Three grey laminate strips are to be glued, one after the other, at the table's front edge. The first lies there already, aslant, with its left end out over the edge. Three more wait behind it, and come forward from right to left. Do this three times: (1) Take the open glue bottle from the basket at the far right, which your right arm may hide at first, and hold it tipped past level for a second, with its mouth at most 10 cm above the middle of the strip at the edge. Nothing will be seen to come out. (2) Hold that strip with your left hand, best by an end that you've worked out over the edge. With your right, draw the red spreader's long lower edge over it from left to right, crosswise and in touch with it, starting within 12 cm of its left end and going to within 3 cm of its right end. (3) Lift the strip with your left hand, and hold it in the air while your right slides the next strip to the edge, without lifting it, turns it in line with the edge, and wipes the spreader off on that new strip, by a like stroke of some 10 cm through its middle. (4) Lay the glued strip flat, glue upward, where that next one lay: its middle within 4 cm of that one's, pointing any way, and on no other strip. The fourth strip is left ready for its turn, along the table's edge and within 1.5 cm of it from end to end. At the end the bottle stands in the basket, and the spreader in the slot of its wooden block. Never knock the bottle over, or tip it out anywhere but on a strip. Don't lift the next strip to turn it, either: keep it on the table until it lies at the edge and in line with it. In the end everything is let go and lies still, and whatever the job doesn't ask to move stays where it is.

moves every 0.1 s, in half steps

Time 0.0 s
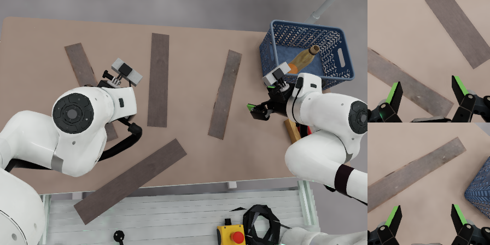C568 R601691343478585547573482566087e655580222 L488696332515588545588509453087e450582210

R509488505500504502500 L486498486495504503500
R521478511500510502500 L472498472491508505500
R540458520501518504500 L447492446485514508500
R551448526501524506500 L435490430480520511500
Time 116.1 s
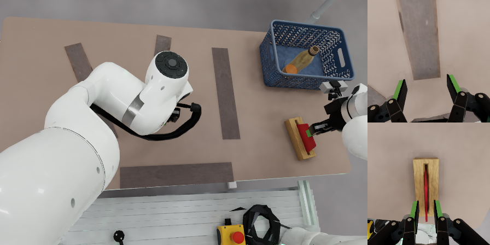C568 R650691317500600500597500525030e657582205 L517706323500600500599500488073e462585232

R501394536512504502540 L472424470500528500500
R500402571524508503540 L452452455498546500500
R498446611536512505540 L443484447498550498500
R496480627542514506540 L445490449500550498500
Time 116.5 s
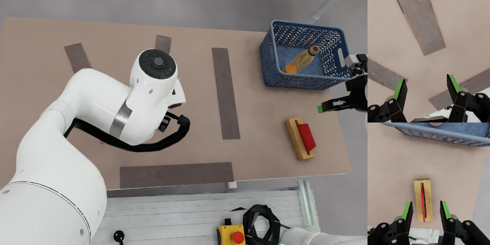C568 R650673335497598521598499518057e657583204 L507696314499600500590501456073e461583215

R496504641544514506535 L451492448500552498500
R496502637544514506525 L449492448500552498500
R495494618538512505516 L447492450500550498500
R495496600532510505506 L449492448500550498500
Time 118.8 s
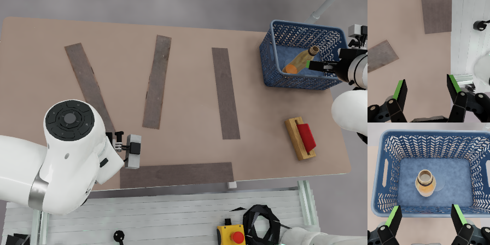C568 R648673370496582558600500506087e655580227 L478692286501600500507500400073e445591176

R497520524506500501500
R495542546512500500500
R496554558516500500500
R496554556512500500500
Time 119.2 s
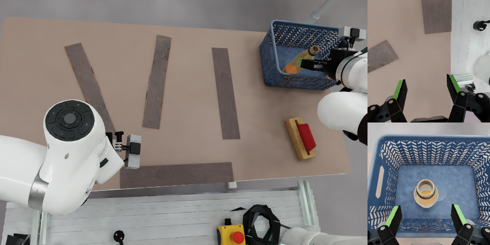C568 R648682378496577564600500506087e655582238 L478692286501600500507500400073e445591176

R497546550506500501500
R497530536502500500460
R496522528502500500460
R496512512502500500460
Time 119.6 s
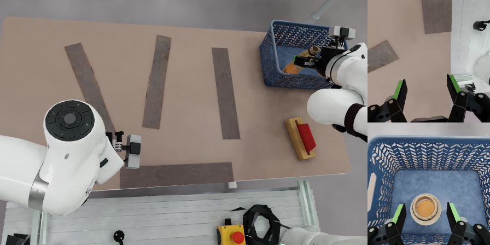C568 R647688384496576565600500506069e655584248 L478692286501600500507500400073e445591176

R499502506502500500460
R500498502500500500460
R500500502500500500460
R500500502500500500460
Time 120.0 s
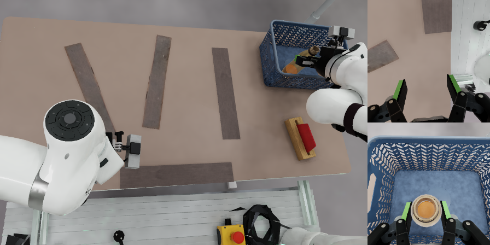C568 R647688385496576565600500506052e655584249 L478692286501600500507500400073e445591176

R500500502500500500460
R500500502500500500460
R500482502
R500462500
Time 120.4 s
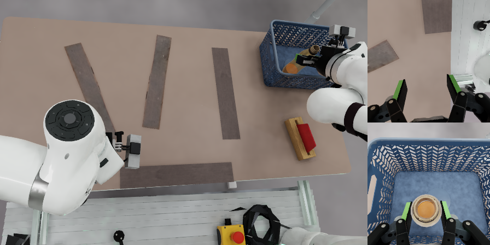C568 R647686385496576565600500506052e655584247 L478692286501600500507500400073e445591176

R500426498
R501406496
R498384498
R500376498
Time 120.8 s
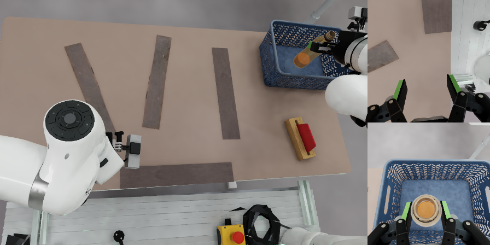C568 R647665385496575566600500506052e655581235 L478692286501600500507500400073e445591176

R477390476496500499490
R454412453494500499490
R422460424492500501490
R412490410490502501490
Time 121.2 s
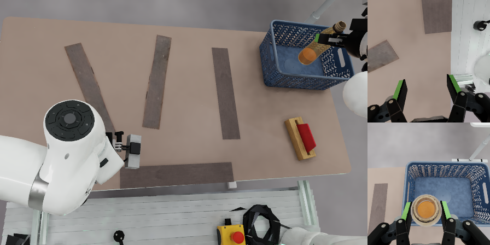C568 R635650374495578562600501506052e654581220 L478692286501600500507500400073e445591176

R407512404488502500490
R407508406488502500490
R413512404484500500490
R413518404482500499490
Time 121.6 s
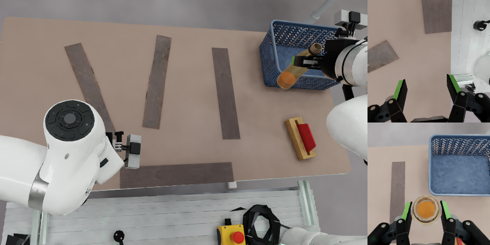C568 R615652354495585553600502506052e653582208 L478692286501600500507500400073e445591176

R415528405480502501490
R415532405480502501490
R417538405477500503490
R419540405477500503490
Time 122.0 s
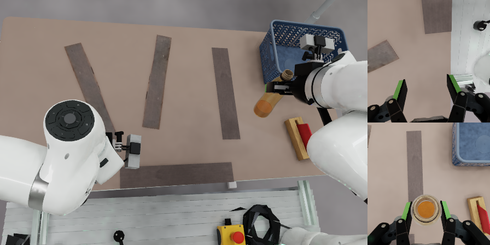C568 R596660333494592539600504506052e653583202 L478692286501600500507500400073e445591176

R421540406476502500490
R417538407478502501490
R413538406477500503490
R416540409475500502490
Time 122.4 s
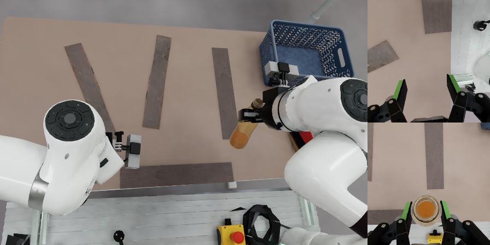C568 R579669313493597522600506505052e652583203 L478692286501600500507500400073e445591176

R418540409476502500490
R414538409476502500490
R415538407478502501490
R417540407478500501490
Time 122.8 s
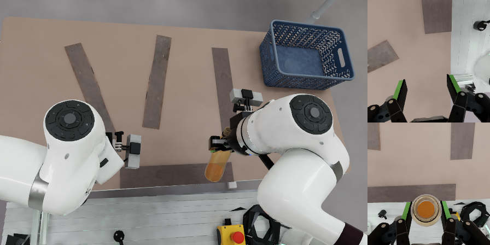C568 R561677292492600505600507504052e650582209 L478692286501600500507500400073e445591176

R416538411477500503490
R416538411475502502490
R428532425480502501490
R437528434484500500490
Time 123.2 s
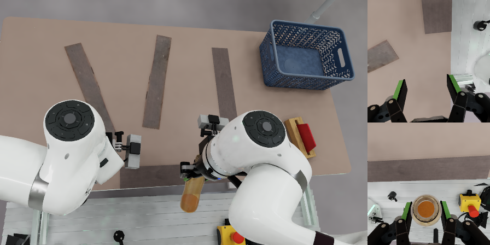C568 R544685274491599489600509502052e645581218 L478692286501600500507500400073e445591176

R458518457488500500490
R470514471492502501490
R489504490
R497500495
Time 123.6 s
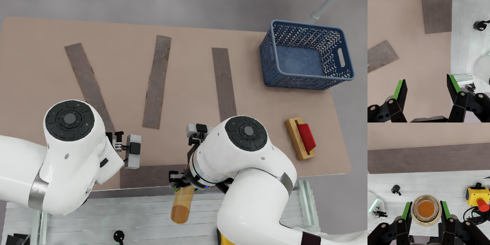C568 R539687269491598484600510502052e643582223 L478692286501600500507500400073e445591176

hold
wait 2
R500502500494500501490
R500504498486500500490
R501510496472498500490
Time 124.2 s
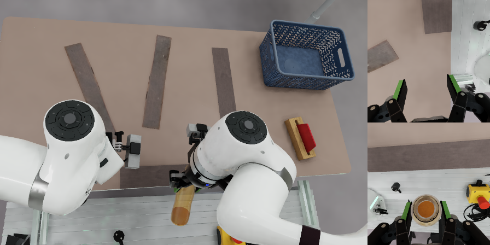C568 R540688268491597477600510500052e642582226 L478692286501600500507500400073e445591176

R497512495463498503490
R497512495455500504490
R497512492451500503490
R496512489449498505490
